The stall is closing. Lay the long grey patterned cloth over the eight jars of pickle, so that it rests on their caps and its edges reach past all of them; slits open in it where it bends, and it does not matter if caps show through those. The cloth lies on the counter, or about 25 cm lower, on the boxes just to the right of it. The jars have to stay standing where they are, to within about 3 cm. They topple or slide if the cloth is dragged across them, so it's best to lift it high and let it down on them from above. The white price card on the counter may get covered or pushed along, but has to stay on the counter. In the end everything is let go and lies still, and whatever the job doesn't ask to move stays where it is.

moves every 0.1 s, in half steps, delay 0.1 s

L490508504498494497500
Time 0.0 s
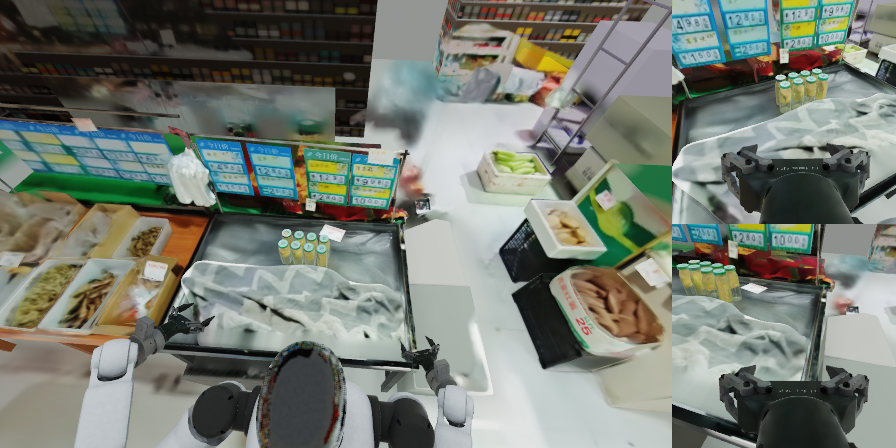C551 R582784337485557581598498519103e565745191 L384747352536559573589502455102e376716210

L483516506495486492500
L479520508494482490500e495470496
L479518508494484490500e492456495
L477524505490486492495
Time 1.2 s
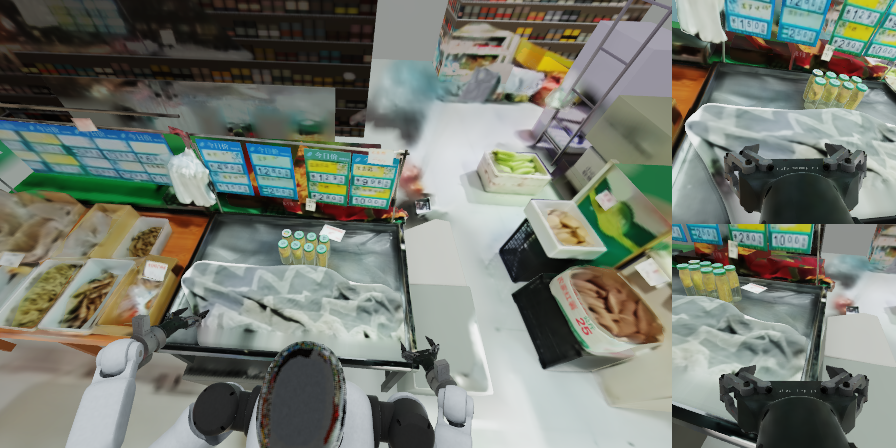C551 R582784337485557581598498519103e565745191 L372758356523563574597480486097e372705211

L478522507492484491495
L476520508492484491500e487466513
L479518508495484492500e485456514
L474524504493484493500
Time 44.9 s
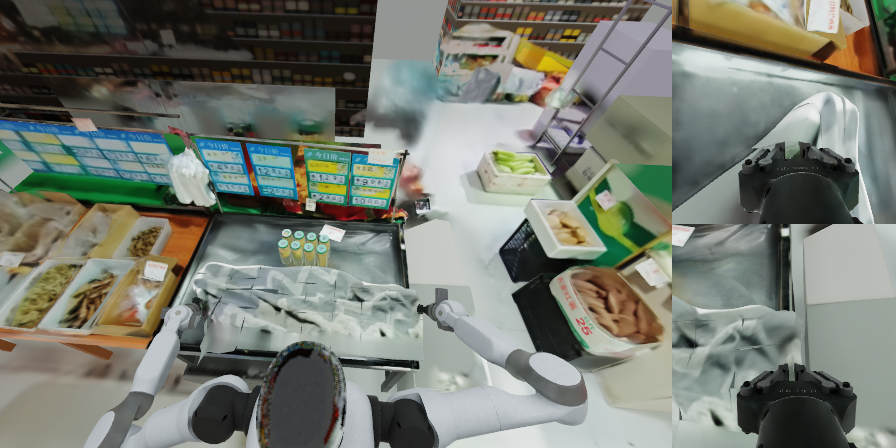C551 R600802373493590542599511492009e631679274 L346813384478581555516448584021e360734252

R511514503 L510502501
R513520499 L508500502
R511518498 L508500502
R509516499 L508500502
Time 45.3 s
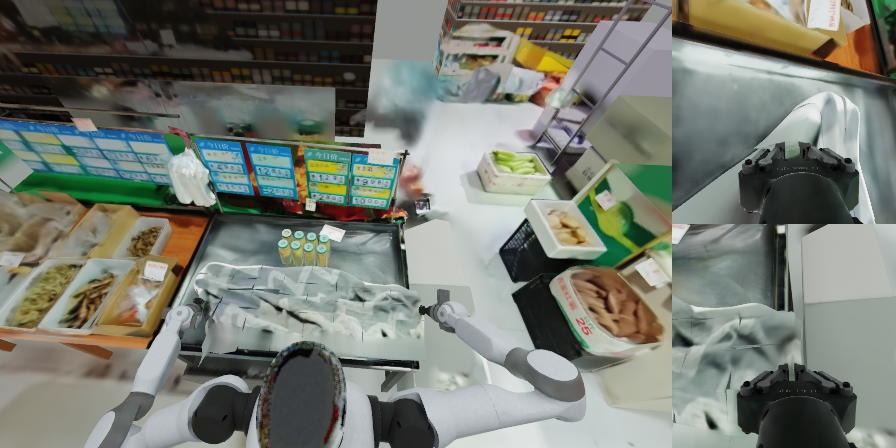C551 R603805373493590543599511493009e631679276 L347813383478581555516448584021e360734251

R509514499 L508500502
R507510500 L507498503
R506508501 L506500501
R504510502 L506500501
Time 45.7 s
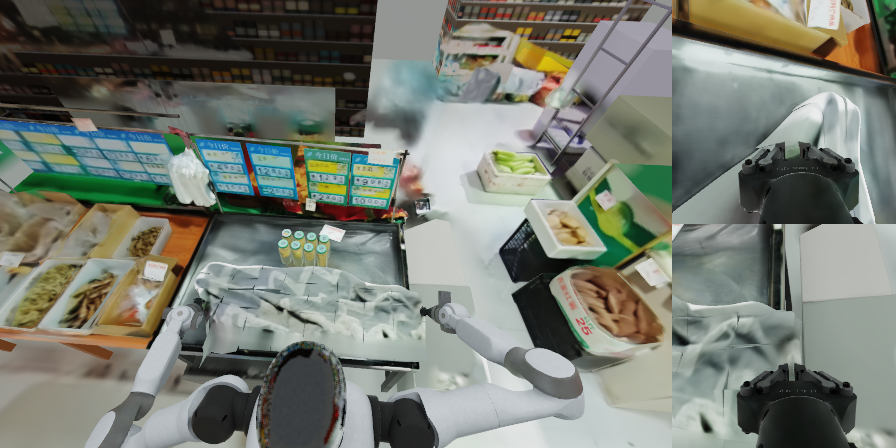C551 R604807373493590542599511492009e631679277 L347814383478581555516448584021e360734251

R504510502 L506500501
R504508502 L504498502
R504508502
R504508502 L503500501
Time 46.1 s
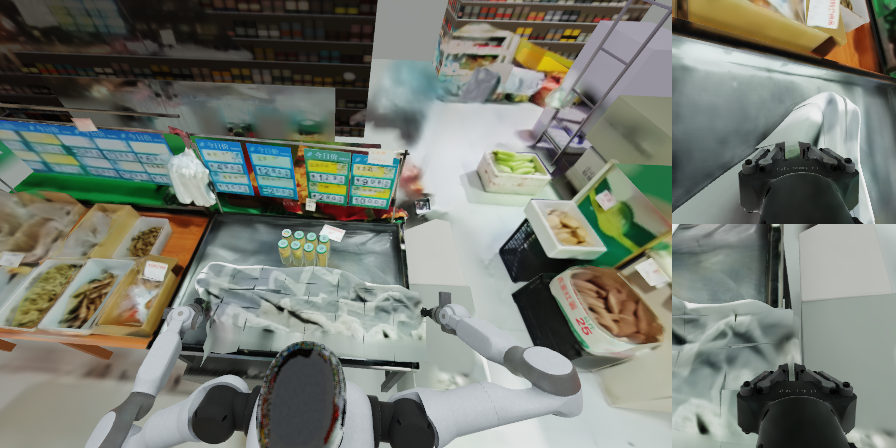C551 R605809373493590542599511492009e631680278 L348813383479581555516447584021e360734251

R504508502 L503502501
R504508502
R503508501
R503508501
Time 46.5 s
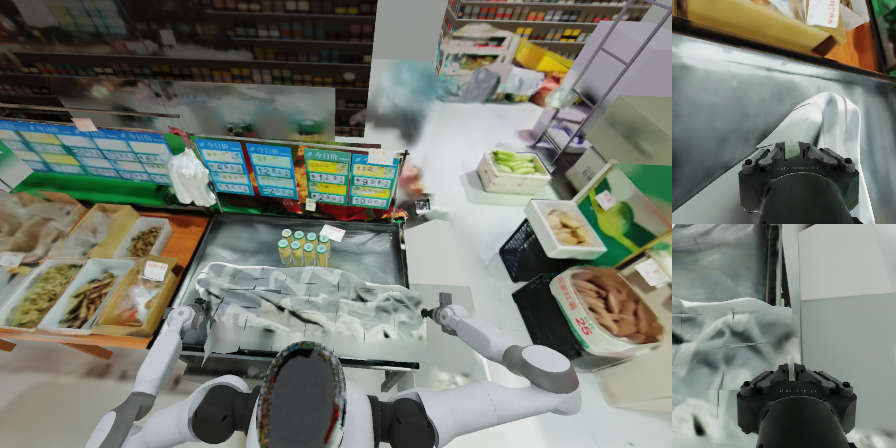C551 R607811373493590542599511492009e630680279 L348814384479581555516447584020e360734251

R504508502
R504508502 L500502500
R504504502
hold
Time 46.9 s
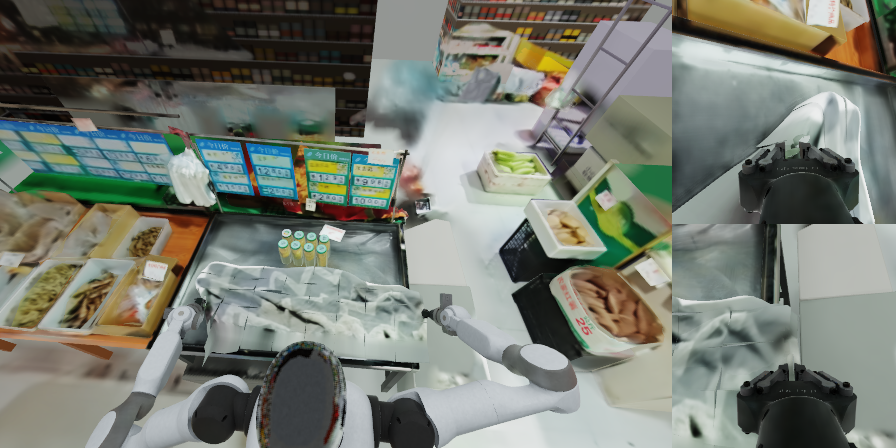C551 R608812373493590542599511492009e630680280 L348814383479581555516447584020e360734251

hold
hold
hold
hold
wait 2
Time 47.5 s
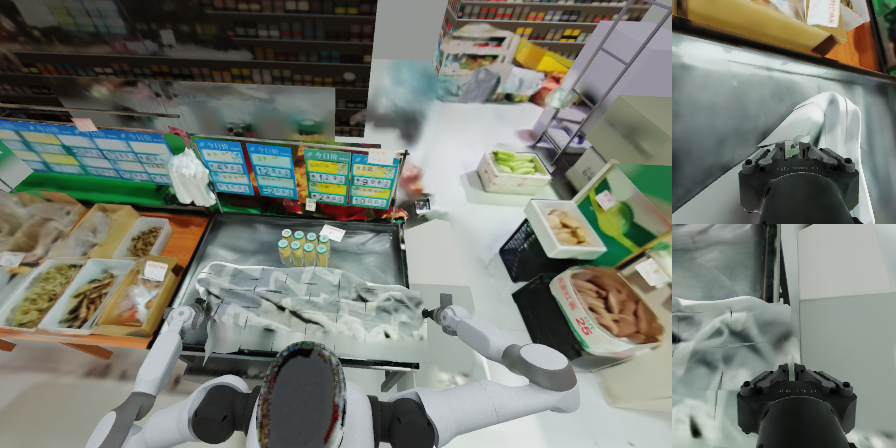C551 R608812373493590542599511493009e630680280 L348814383479581555516447584020e360734251

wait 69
R502496499502500499514
R503492498502500499514
R507490496500500500534
R505490492498500501527
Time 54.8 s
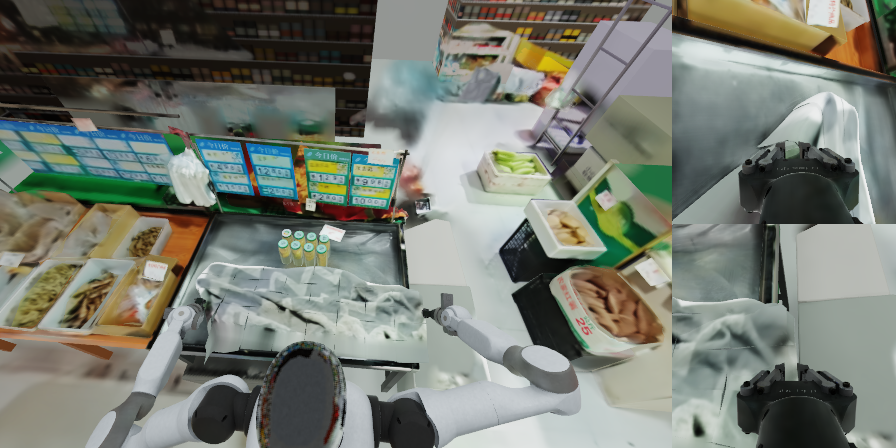C551 R609811373494590543599510493023e631681277 L348814383479581555516447584020e360734251

R520478483506500513528
R532466473512502526515
R537472469516508533518
R525476480519508533512
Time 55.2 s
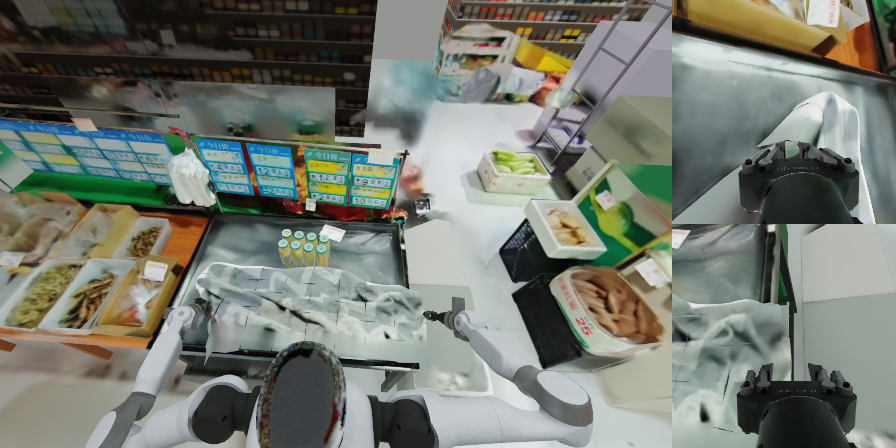C551 R614807368484587546598520495055e633689262 L348814383479581555516447584020e360734251

R500486496520512539508e474632396
R504486500519514533500e482548450
R500500493515512531500
R494508487513512532500
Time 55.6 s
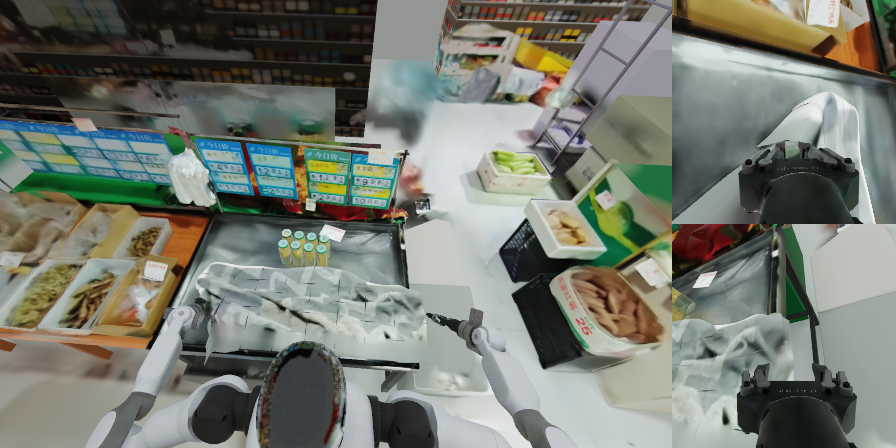C551 R615804366468574559589544493064e630712241 L348814383479581555516447584020e360734251

R492510491513512532500
R486512490513510532500e501496502
R487508494515510531500e504494510
R489518486511510529500
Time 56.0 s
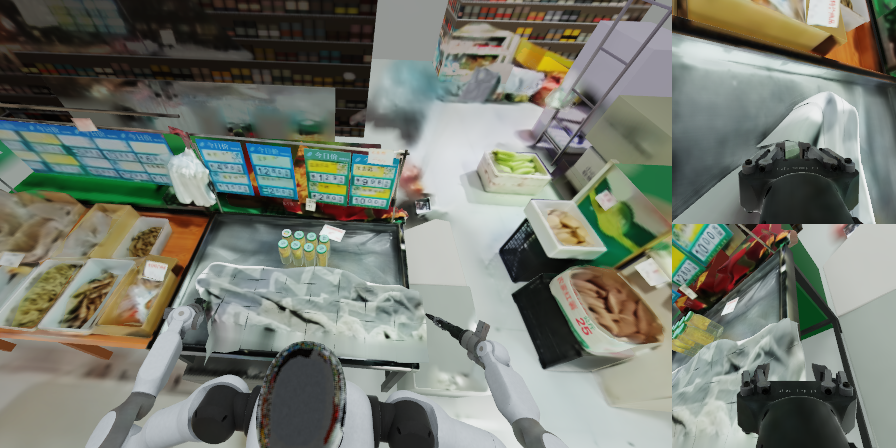C551 R613804366457558569576565492064e629715237 L348814383479581555516447584020e360734251

R491514489506506520500
R492508495506506517500
R491498501510506520500e492526498
R488508496508508521500e491528496
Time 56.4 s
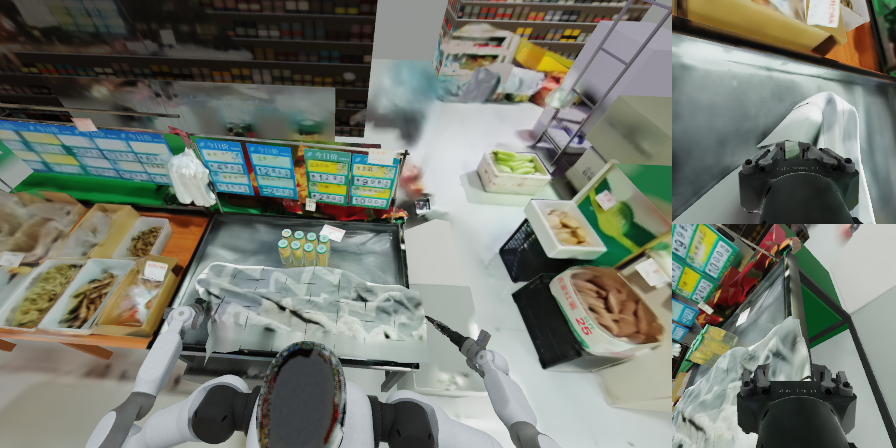C551 R611806364453547574565576493064e627720237 L348814384479581555516447584020e360734251

R491508496510506520500
R489504497511506521500
R491508496508508521500
R493504500506504513500
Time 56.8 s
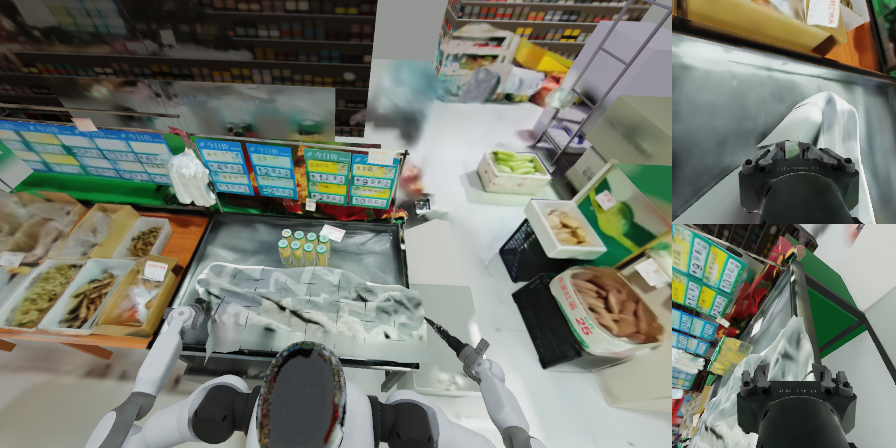C551 R609807363450535579553585496064e625726235 L348814384479581555516447584020e360734251

R496500500
hold
R497498502
hold
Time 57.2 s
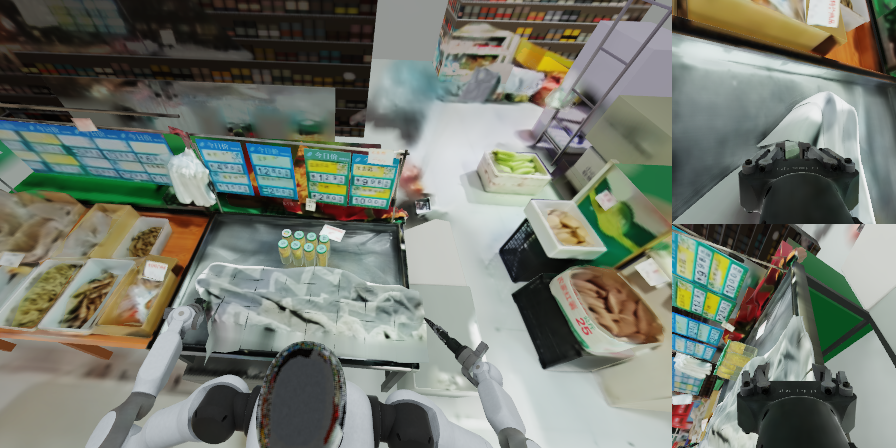C551 R609808362450532580550586497064e623729235 L348814384479581555516447584020e360734251

hold
hold
hold
hold
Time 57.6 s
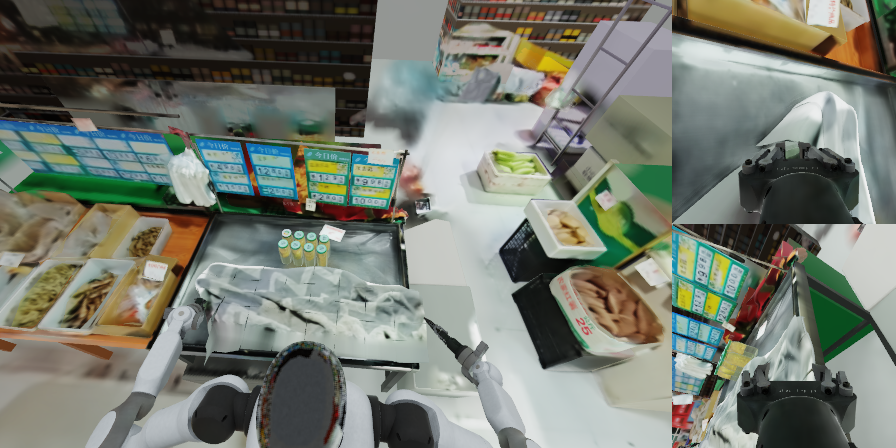C551 R609808363450532580550587497064e623729235 L348814384479581555516447584020e360734251

hold
hold
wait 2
R510516501500500514494
R520532502500500531494
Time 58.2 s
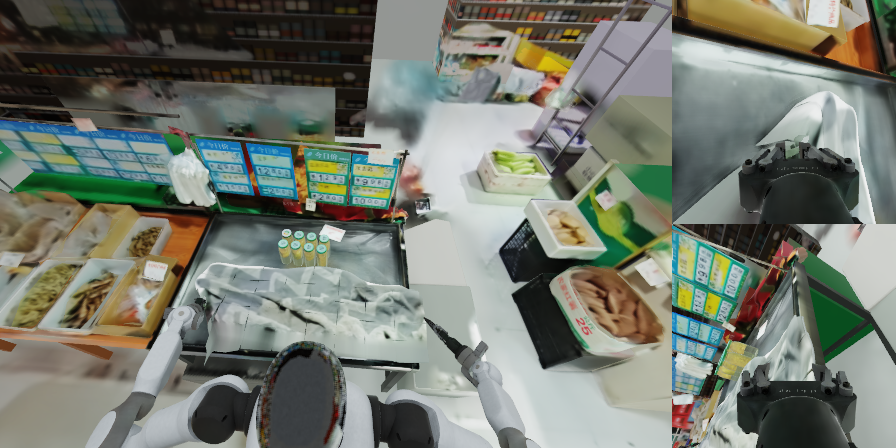C551 R608808363449531580548588497064e623731236 L348814384479581555516447584020e360734251

R525542513501504528491
R518538524502504522494
R498522534500502512495e493532545
R488518541e501512535
